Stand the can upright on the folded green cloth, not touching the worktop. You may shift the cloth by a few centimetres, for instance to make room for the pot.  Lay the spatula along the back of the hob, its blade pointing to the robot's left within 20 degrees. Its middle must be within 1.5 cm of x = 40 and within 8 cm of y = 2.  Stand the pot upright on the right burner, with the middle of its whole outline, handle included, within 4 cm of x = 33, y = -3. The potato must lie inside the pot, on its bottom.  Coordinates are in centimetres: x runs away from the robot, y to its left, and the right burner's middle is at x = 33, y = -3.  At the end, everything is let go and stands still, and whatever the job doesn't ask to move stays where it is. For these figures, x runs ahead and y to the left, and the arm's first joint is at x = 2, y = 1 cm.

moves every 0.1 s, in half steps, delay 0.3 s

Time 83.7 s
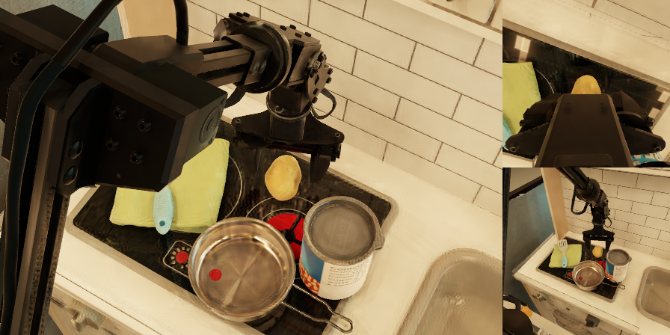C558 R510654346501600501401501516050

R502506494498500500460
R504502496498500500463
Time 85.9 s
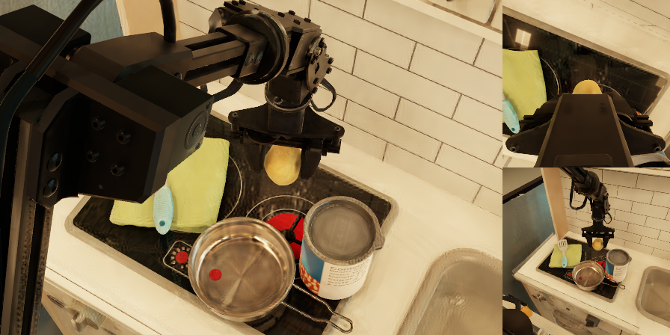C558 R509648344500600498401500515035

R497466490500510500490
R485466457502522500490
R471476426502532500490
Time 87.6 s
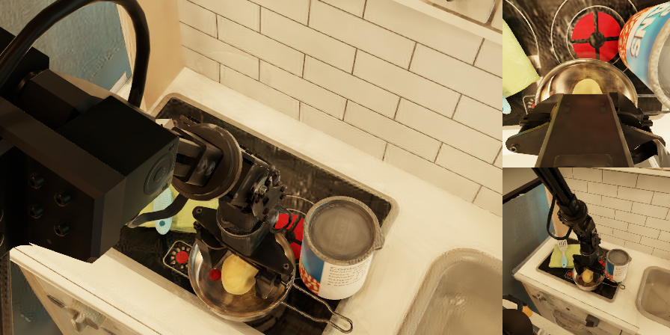C558 R500657320501600500418501557044

R500504498
hold
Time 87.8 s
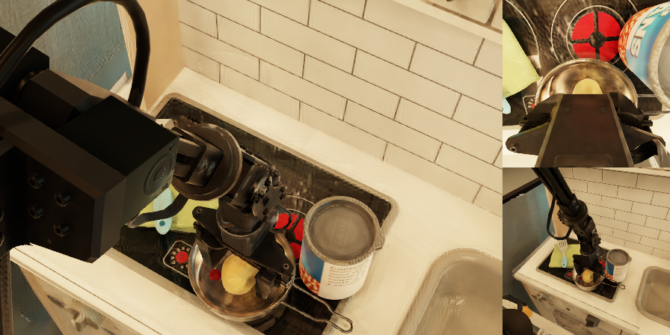C558 R500657320501600500418501557044

hold
hold
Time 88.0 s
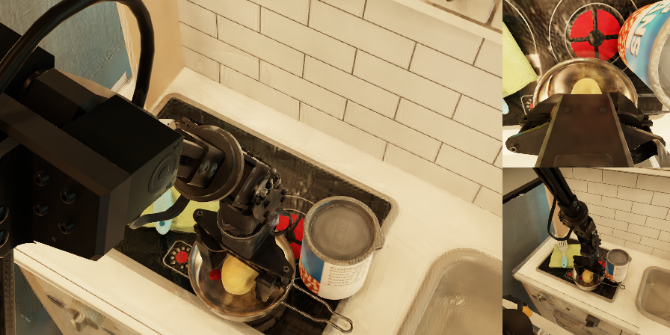C558 R500657320501600499418501557044

R500482500
R500464500
R485442517502484500493
R470430532504470498493
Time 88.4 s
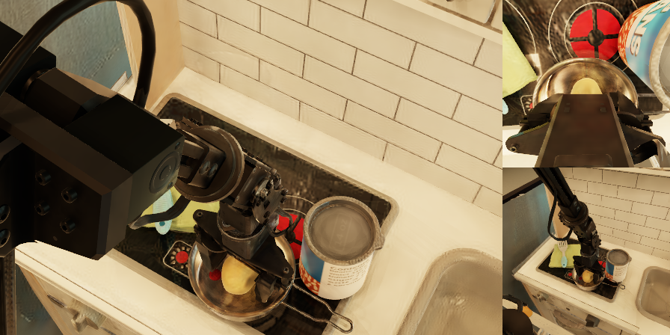C558 R500657319500600499418501557044

R453448549504450498500
R440470562504434498500
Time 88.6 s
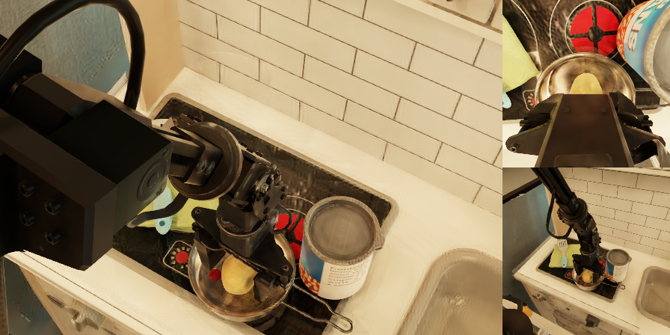C558 R500653319499600497418501557042

R438486564502432498500
R436494560502436500500
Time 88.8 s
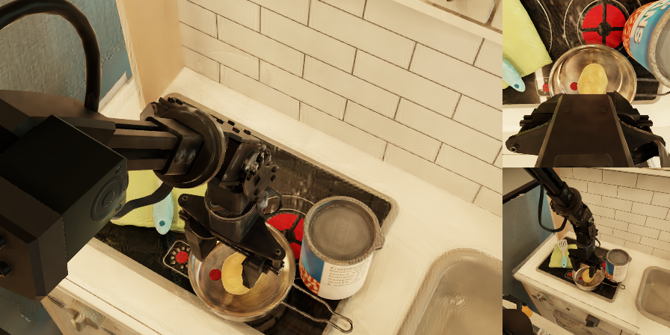C558 R495648322500600498410501544038

R443506552502450500500
R450516541498460500500
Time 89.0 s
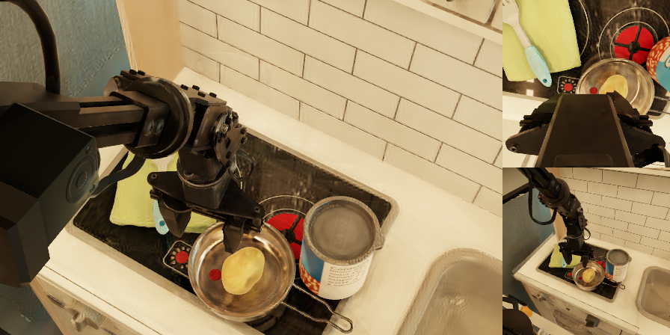C558 R490646329501600499403501523038

R468524526498476500500
R483526515500490500500
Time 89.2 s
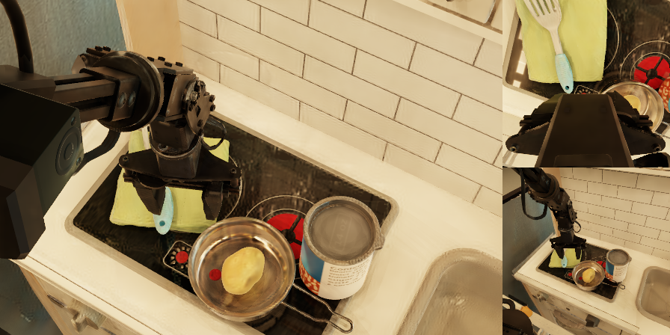C558 R484646334501600500400501505038

R490516507
R492504504
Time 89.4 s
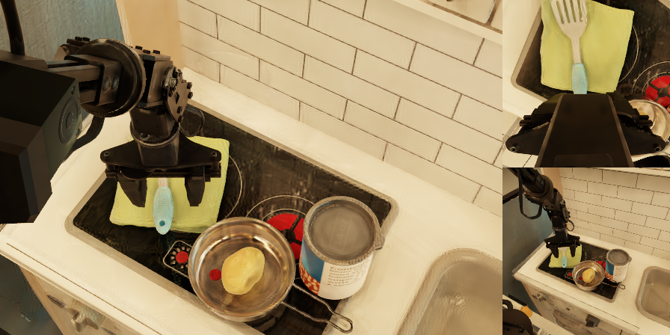C558 R481648336501600499400501496038

R494498504
R494498504
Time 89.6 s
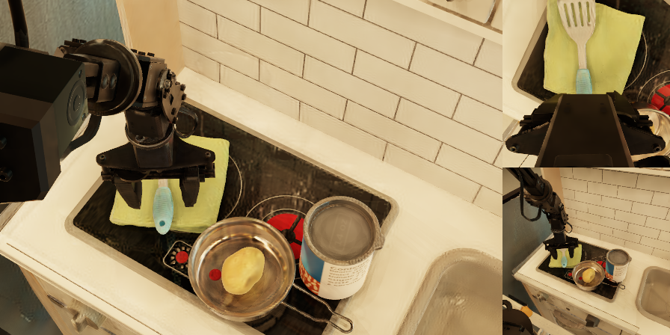C558 R481651336500600498400500496038

R494498504
R494498504
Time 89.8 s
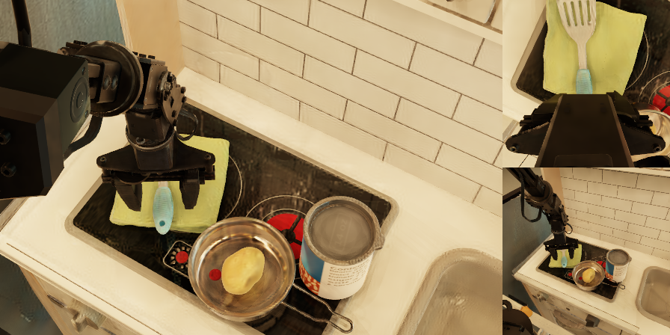C558 R481651336501600498400500496038

R494500504
R496500504
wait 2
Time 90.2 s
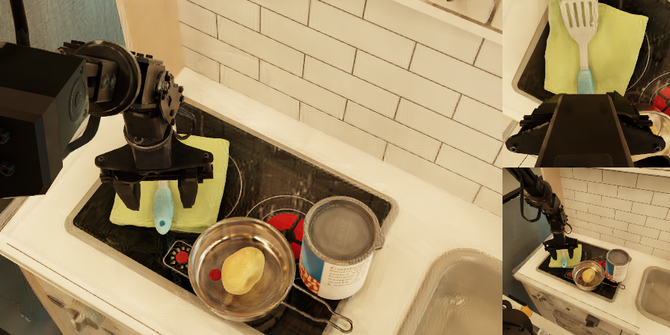C558 R480651337501600498400501495038

hold
hold
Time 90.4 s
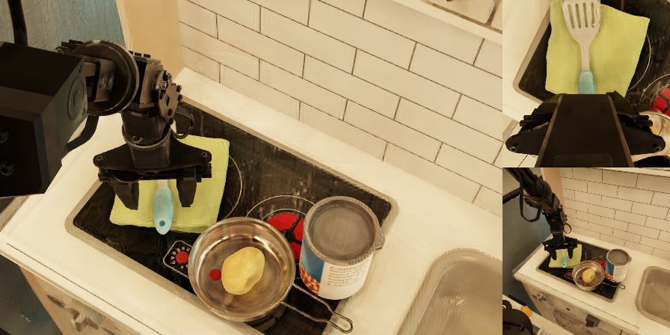C558 R480651337501600499400501495038

R500518500
R500536502
R500540498
R500534496
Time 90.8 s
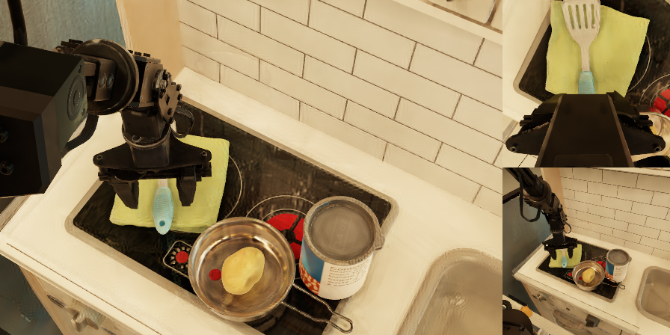C558 R480651337501600500400501495038

R500518496498500500461
R500506496498500500461
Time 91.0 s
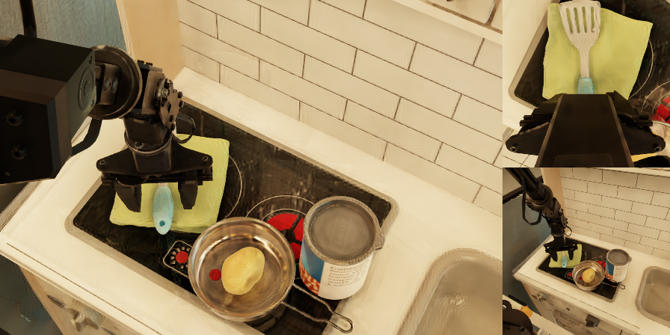C558 R480656338501600499400501495038

R500500498500500500476
R500500498500500500482
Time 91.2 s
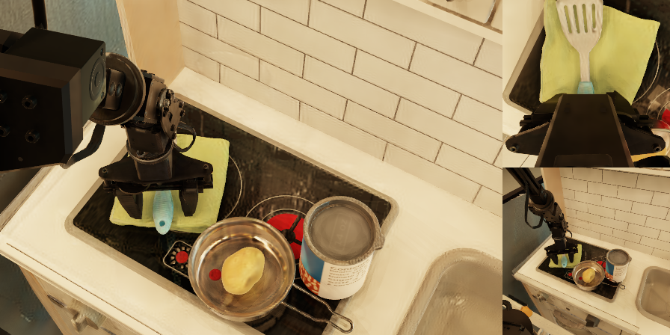C558 R480658337501600499400501495024

R500500498500500500482
R500500498500500500482
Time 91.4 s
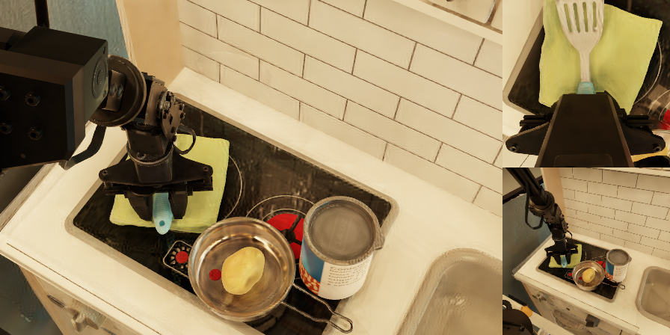C558 R480658337501600499400501495019

R500480496
R500458494
R500452494
R502454496
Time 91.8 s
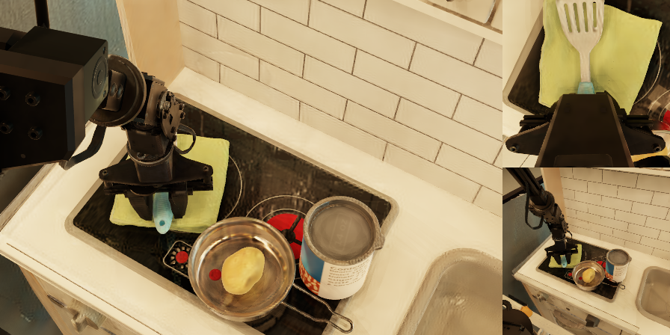C558 R480657338501600499400501495019

R502474498
R500488500
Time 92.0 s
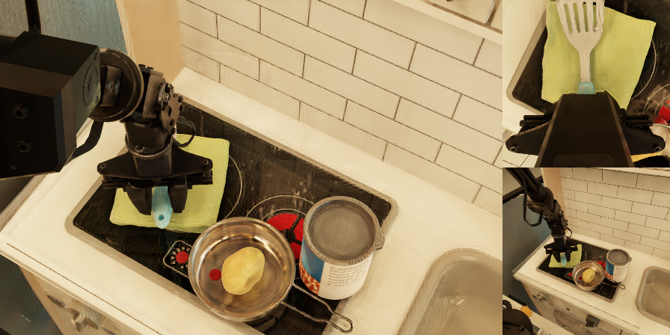C558 R480652338501600500400501495019

R500496498
R500496496
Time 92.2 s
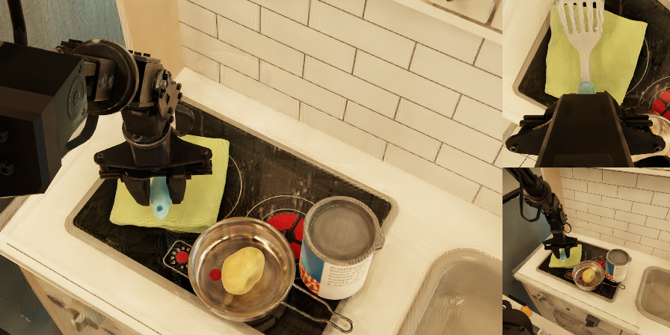C558 R480649338501600501400501495019

R500496498
R500496498
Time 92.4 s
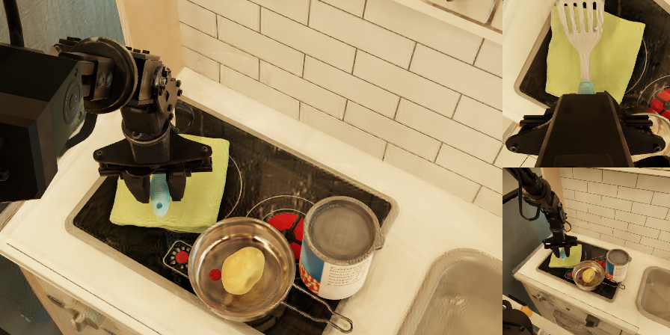C558 R480649338501600501400501495019

hold
hold
hold
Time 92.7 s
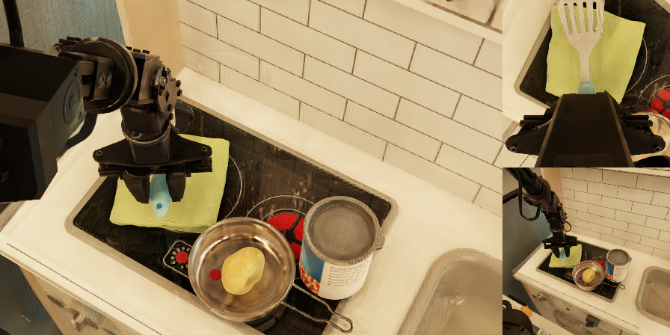C558 R480649338501600500400501495019

hold
hold
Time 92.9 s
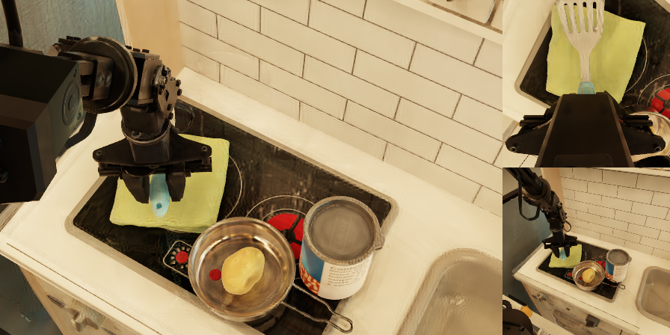C558 R480649338501600501400501495019

R516500505500492500490
R533502510500486498490
R557504514500470498490
R577506521502456498490
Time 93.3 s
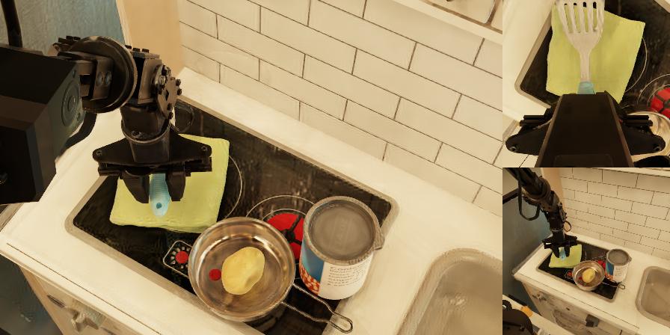C558 R480649337501600500400501491019

R589508520500448496490
R589510520500442496490
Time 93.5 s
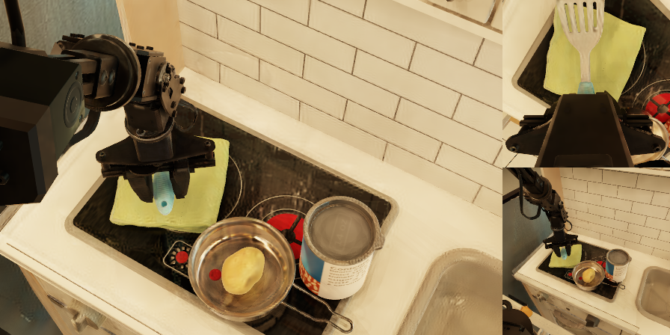C558 R484648339501600501402502479019

R590510522500442496490
R589510520500442496490
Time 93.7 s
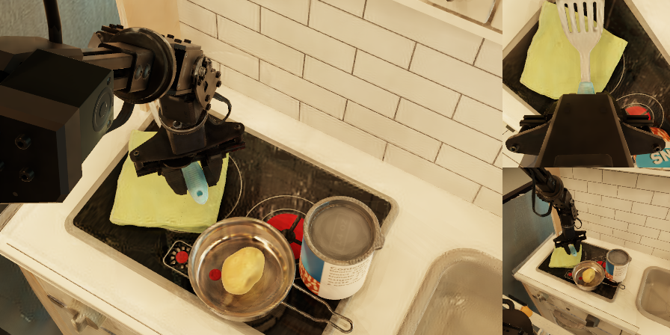C558 R492649341502600502409503459019

R583520519500450496490
R579528517502460498490
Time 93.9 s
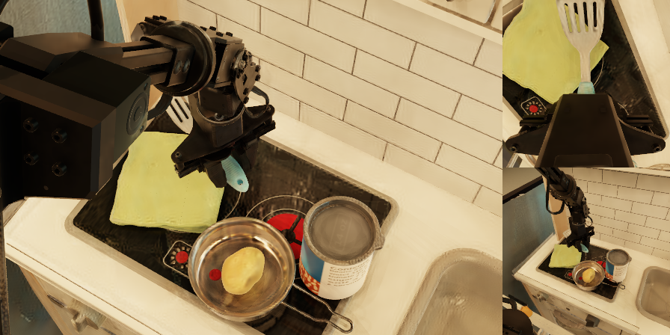C558 R499649344503600504421505439019

R555540509500474500490
R536548504498490500490
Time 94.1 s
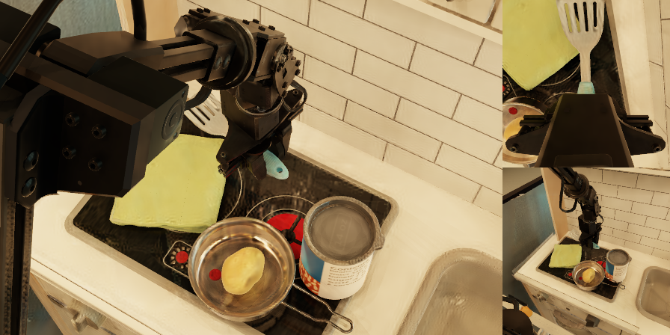C558 R507650347505600505436507423019

R518542503
R510534503
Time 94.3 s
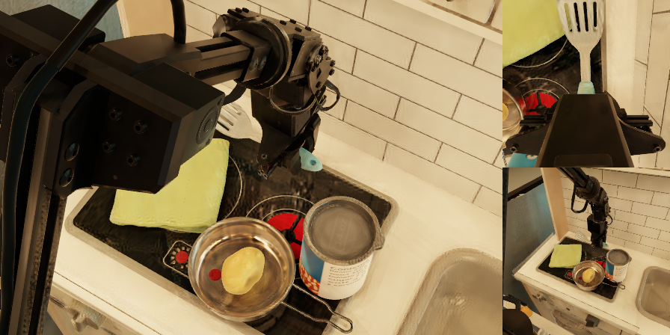C558 R513653348505600506446507416019

R508520499500502500514
R508510499502502500512
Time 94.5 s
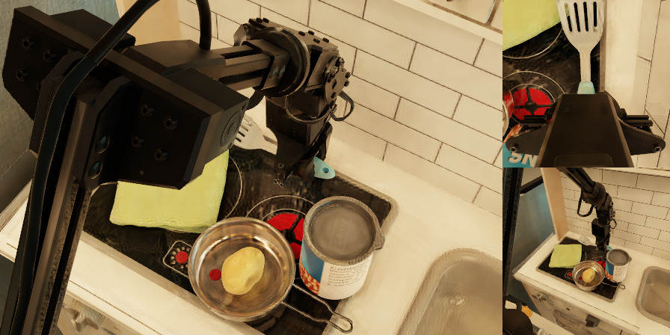C558 R514657348504600504447505415019

R508506498502500500509
R508506498
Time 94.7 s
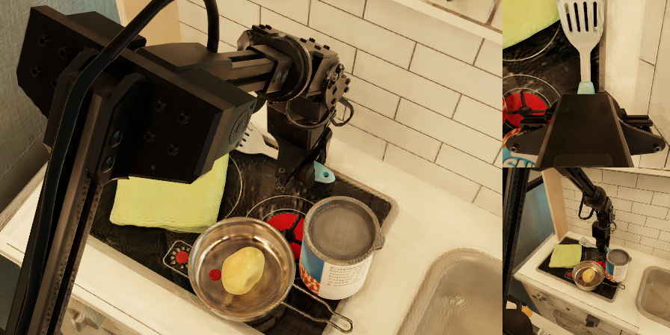C558 R514658348504600504447505415020

R508506498
R508506498
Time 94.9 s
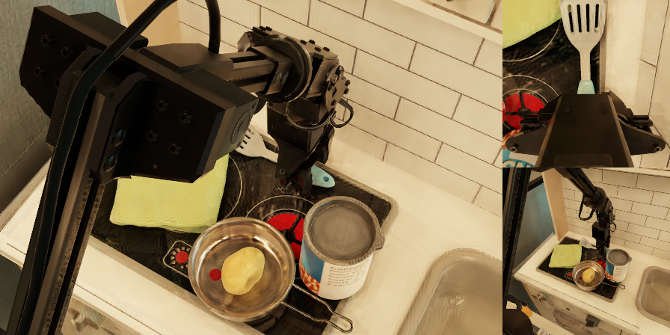C558 R514658348504600504448506415029

R506504498
hold
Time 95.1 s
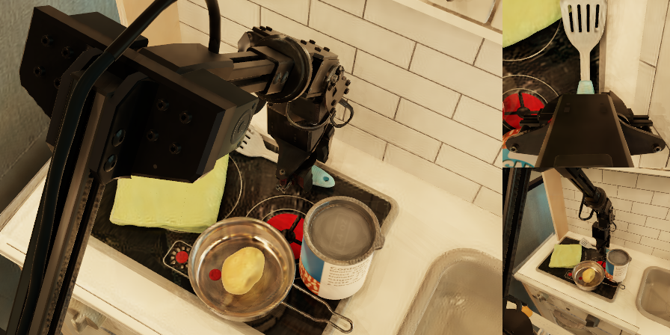C558 R515658348504600505448506415029

hold
hold
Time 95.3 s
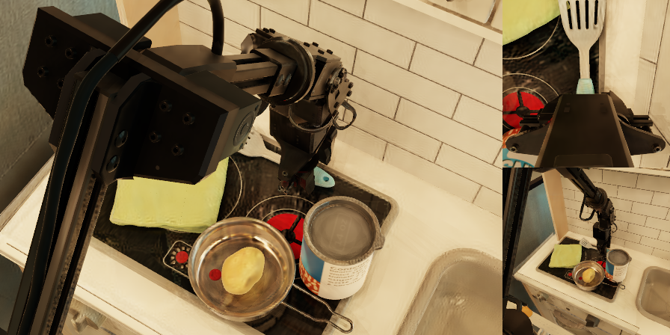C558 R515659348504600505447506415029

R500480500
R500460500
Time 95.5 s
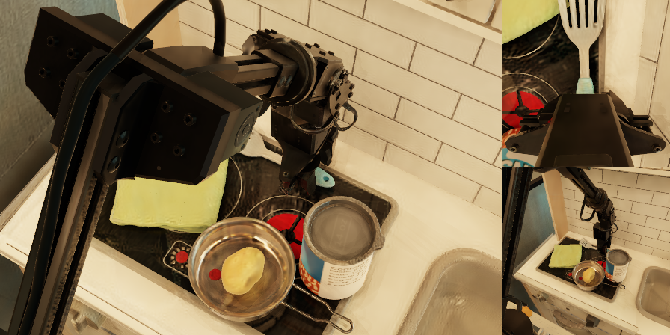C558 R515659348504600505447506415029

R498424492502500498494
R495390484504500496494
R480398443508498496500
R468424404510498493500
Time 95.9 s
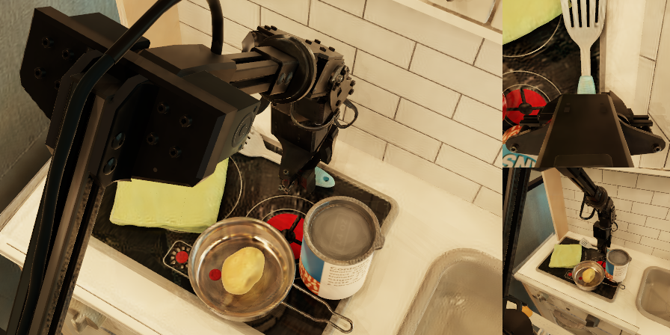C558 R515653348504600505447506415027

R482448379508498496500
R505450381510498493500
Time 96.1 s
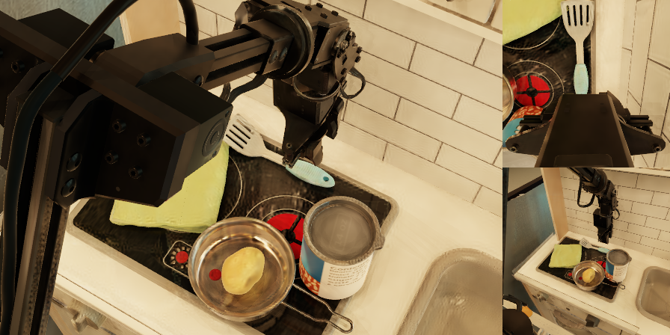C558 R514641345506599509449511415024

R522468398508502496500
R527484416506504496500
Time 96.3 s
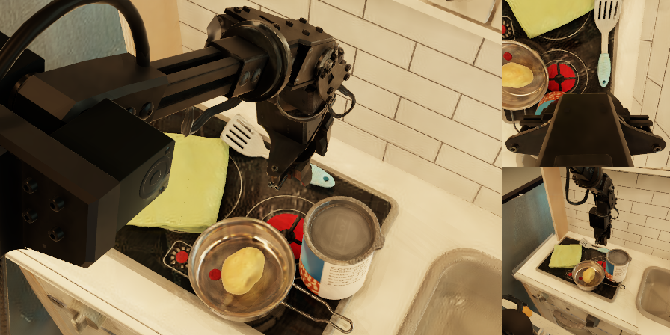C558 R512637333507599511451513414024

R519506451
R506522476
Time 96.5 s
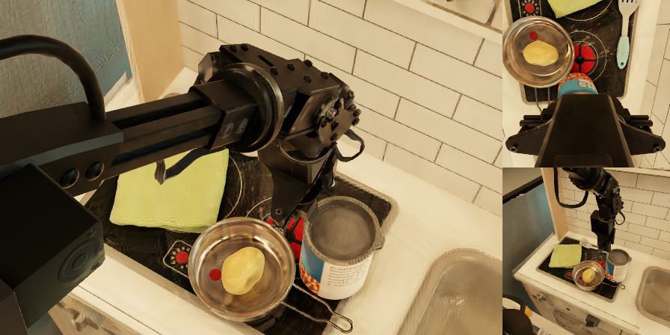C558 R514633323509599514452516414024

R496516494
R494508496
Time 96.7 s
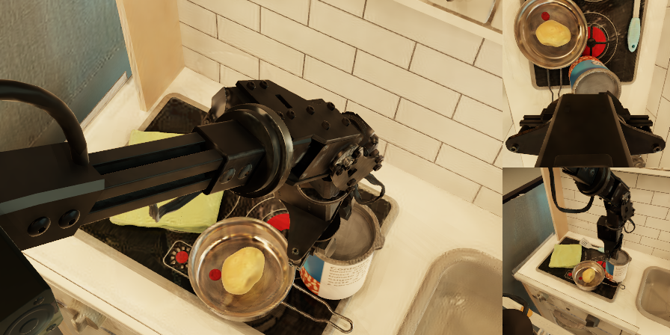C558 R517634317511598516451519415024

R496504496
R496504496
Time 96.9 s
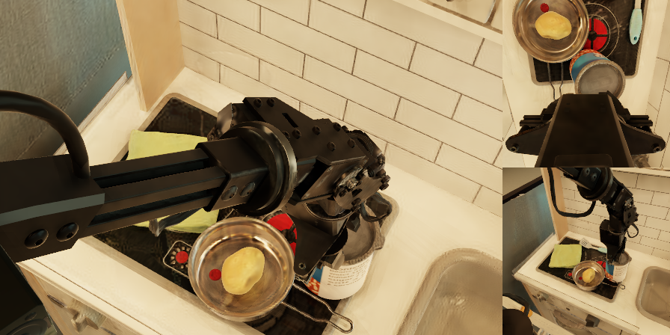C558 R517634317512598516451520415024

R496504496
R496504496
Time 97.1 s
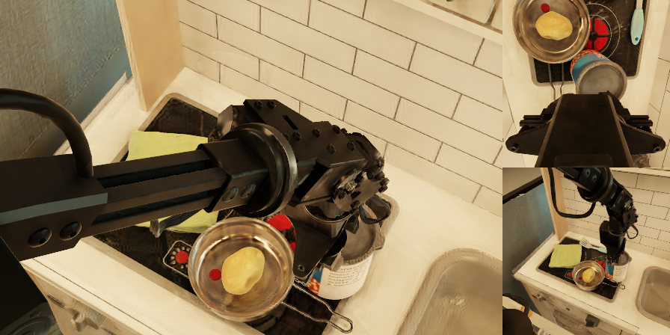C558 R517635317511598516451519415024

R496502496
hold
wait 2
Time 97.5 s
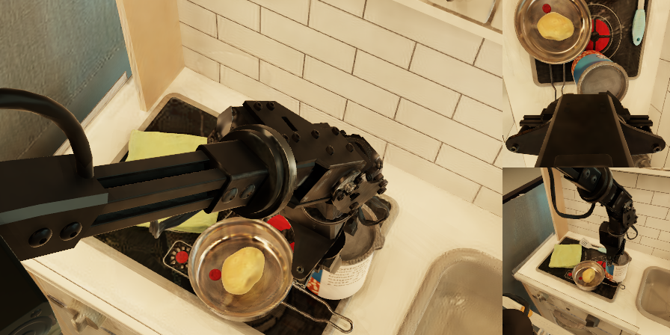C558 R517635317511598516451519415024

hold
R498518500
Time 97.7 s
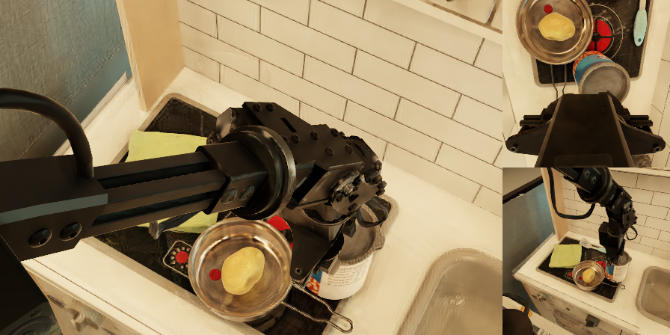C558 R517635316511598515451519415024

R498536502
R496540500
R496534498
R496516500498498502476
